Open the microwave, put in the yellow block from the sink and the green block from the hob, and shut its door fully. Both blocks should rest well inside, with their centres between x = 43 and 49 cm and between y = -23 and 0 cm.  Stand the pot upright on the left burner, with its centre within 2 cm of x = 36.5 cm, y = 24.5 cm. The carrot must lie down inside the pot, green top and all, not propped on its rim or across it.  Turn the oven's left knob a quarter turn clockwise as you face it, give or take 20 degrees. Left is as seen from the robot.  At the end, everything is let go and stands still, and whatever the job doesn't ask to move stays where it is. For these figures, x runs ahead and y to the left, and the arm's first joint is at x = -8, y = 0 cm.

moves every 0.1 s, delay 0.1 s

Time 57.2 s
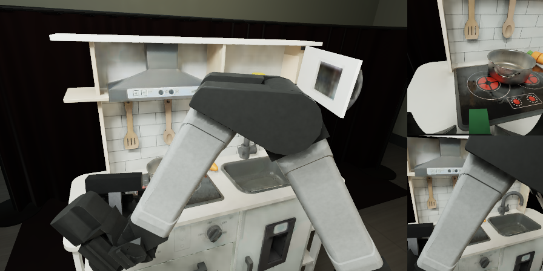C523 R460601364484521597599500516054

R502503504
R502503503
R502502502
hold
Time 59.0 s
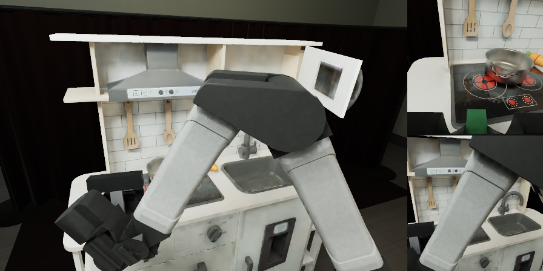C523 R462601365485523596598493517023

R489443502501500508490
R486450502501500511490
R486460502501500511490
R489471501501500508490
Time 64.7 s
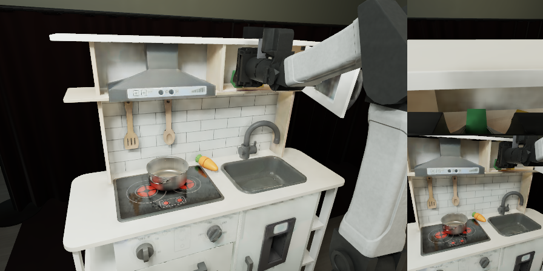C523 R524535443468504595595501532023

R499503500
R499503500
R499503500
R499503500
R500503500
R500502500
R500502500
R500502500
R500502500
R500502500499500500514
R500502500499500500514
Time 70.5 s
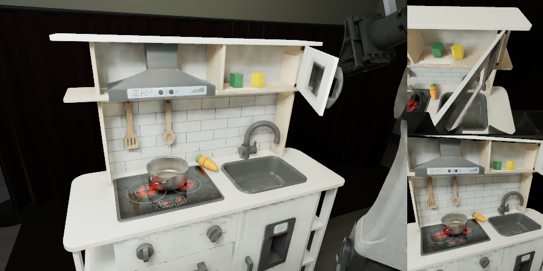C523 R576522398466546582592500539037

R465508506497502502500
R468508506497502502500
R469509507498502503500
R468508510500502503500
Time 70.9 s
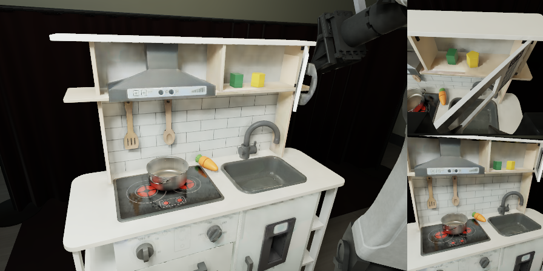C523 R563521402463546581591500542037

R470509509500502503500
R470509511500502503500
R470510513500502504500
R472510513499501504500
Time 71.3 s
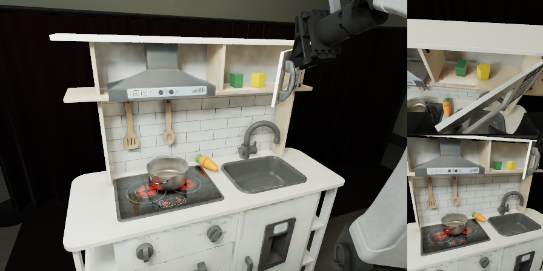C523 R552520408460541582590499544037

R473512518499501504500
R473514525499501504500
R475516525499501503500
R477517526498501503500
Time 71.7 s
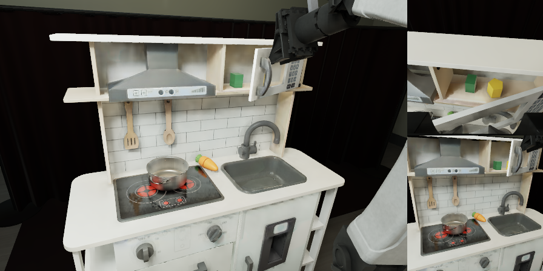C523 R542519414456535583588499547037

R479514528499501503500
R481512528500500503500
R488508519
R491502515501501502500
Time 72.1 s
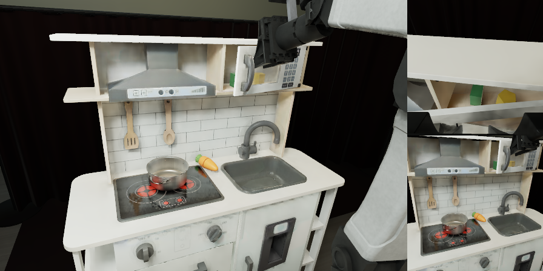C523 R534523423454534582587501549037

R491497515502501502500
R491497517503500502500
R492500515
R493501512
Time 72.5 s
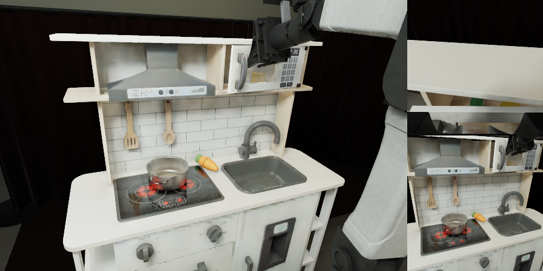C523 R532523428453531582587501550037

R493501511501500502500
R493500510
R494501510
R493501510501500501500
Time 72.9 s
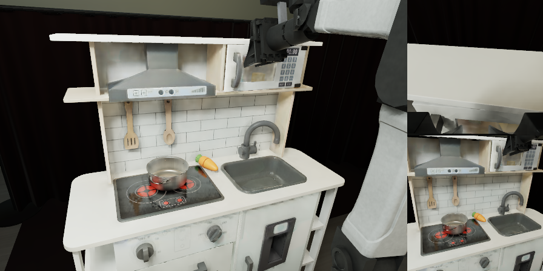C523 R531523431453530583587501549037

R494501508
R495501505
R496501503
R496500503
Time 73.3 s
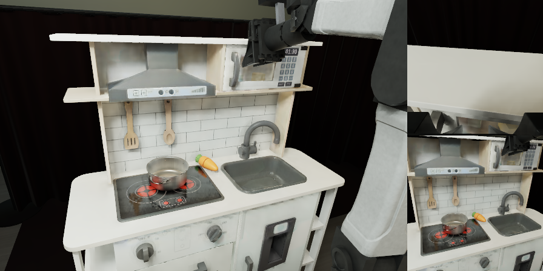C523 R530523432452529583587501550037

R497501503
R497501502
R497501502
R497501502
R497501502
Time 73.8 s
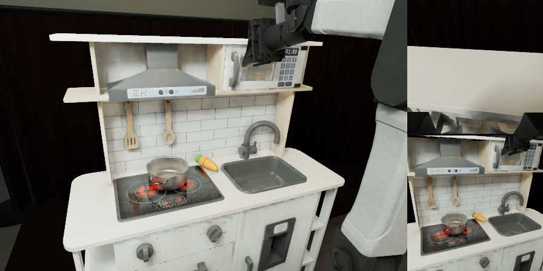C523 R530523432453529583587502549037

R497501502
R497501502
R497501502
R497501502
R497501502
R505501492
R513501482
R517506469
R517509455
R516506455
R503512464501501500500
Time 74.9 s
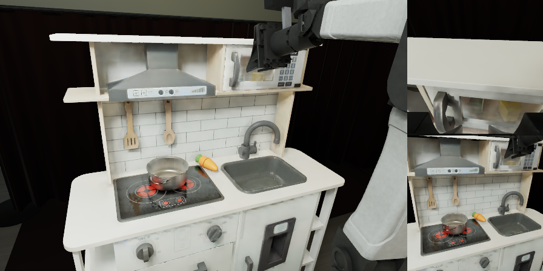C523 R533525425453529583587503549037

R491525472500502499500
R489533479498504499500
R484539483496506499500
R485537486497508499500
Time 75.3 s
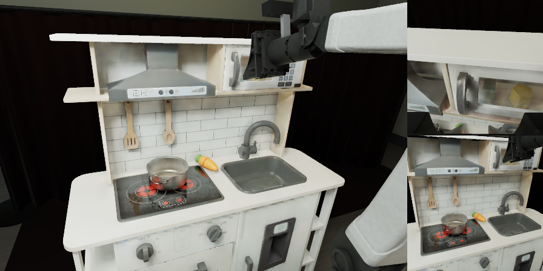C523 R528530418452527583587501550037

R485536486497509500500
R486537486497510500500
R487538487497511499500
R487538487497510499500
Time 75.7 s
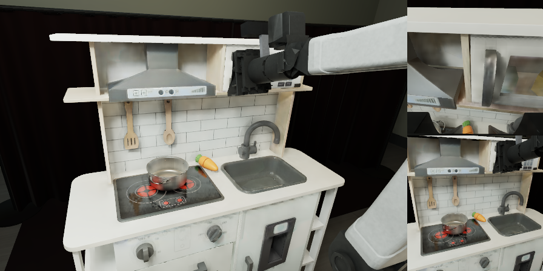C523 R519541416455528585588501547037

R488539488497510499500
R488544490496511498500
R488548491494510498500
R488554492492509496500
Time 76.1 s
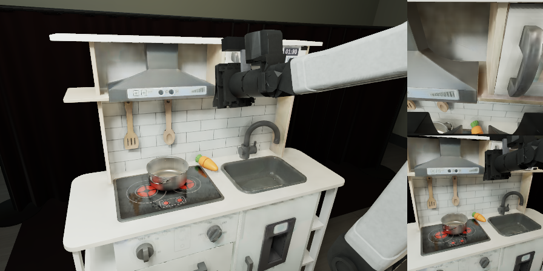C523 R509548413459526588591501542037

R489554492491509496500
R488551491492508496500
R488551491490506496500
R488551492489505495500
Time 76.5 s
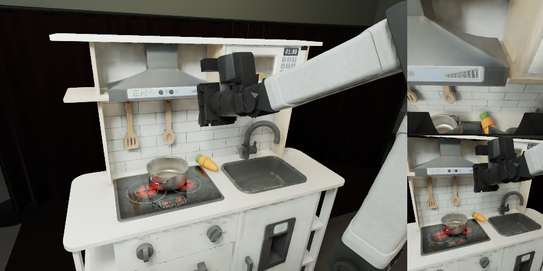C523 R501560411463532588592501538037

R488549493488503495500
R487543495489502495500
R487533497491501496500
R488523500493501498500
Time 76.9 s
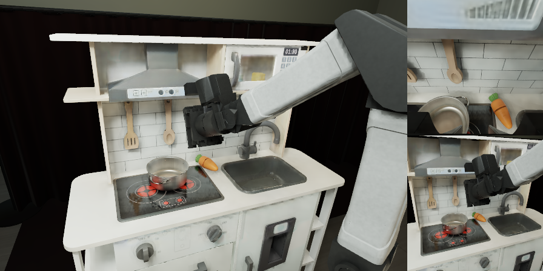C523 R495576408467544583593499538037

R491517500494501499500
R496512500496501499500
R498511502497501499500
R500511503
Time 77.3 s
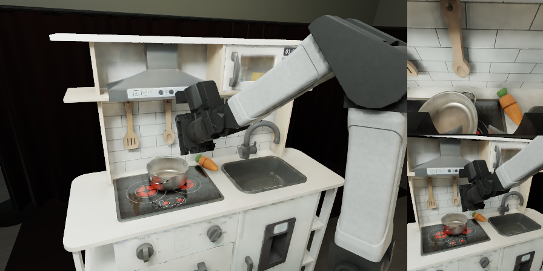C523 R490581409467549581593500538037

R501511504
R501510504
R501508505
R501508505
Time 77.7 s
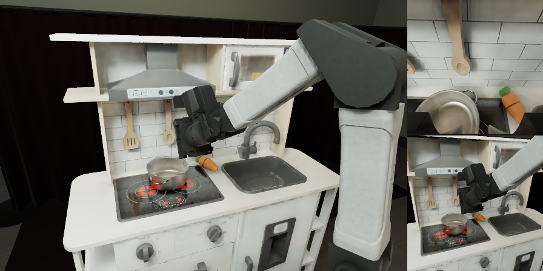C523 R489585410467550580593500538037

R502508506
R503506504
R504504503
R504501502
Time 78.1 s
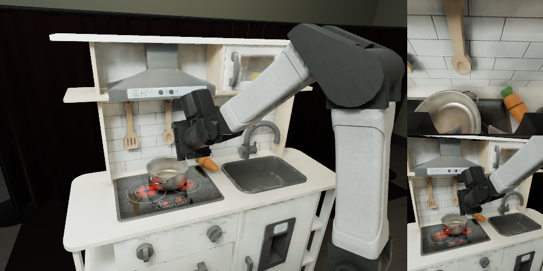C523 R489587411467550580593500538037

R504501502
R504501502
R505501502
R503501501
R503501501
R503501501
R502501500
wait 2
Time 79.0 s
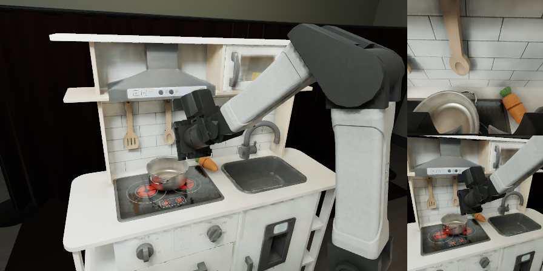C523 R489587411468550580593500537037

hold
R500506501499500500494
R500511502499500499494
R500516504498500499500
R500518505
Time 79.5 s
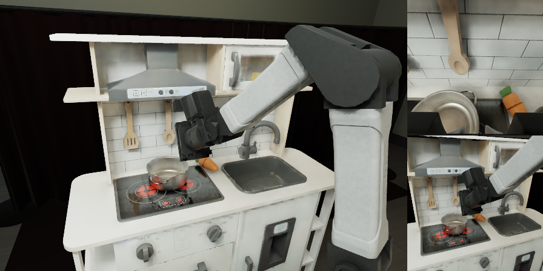C523 R489589411468551580593500537029

R499515506496500499500
R498511506495500498500
R496508506495499499500
R496506506496499499500
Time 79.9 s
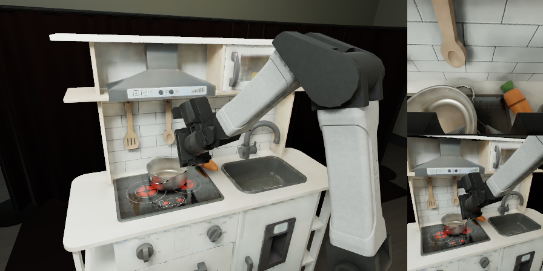C523 R489594413470556577593499537030

R497507505495500499500
R497508504494500498500
R497507504495500499500
R497504503497500500500
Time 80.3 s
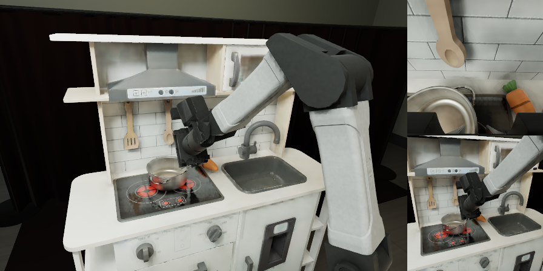C523 R489596414471561574593499537030

R498502502
hold
hold
hold
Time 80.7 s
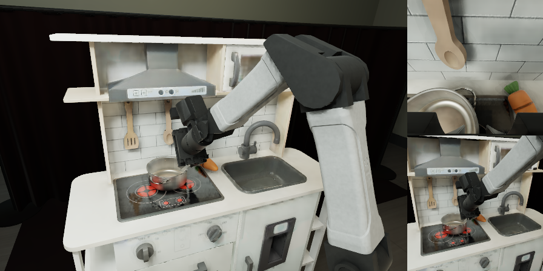C523 R488597415471562573593500537030

hold
hold
hold
hold
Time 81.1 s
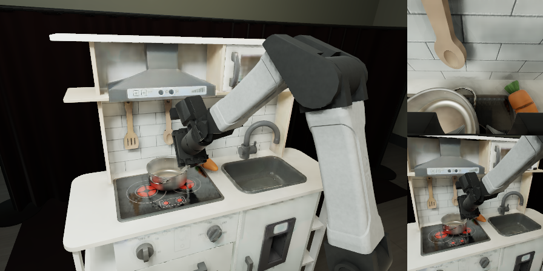C523 R488597415471562573593500537030

hold
R500500500500500500470
R500500499500500500470
R500500499500500500485
R501500499500500500494
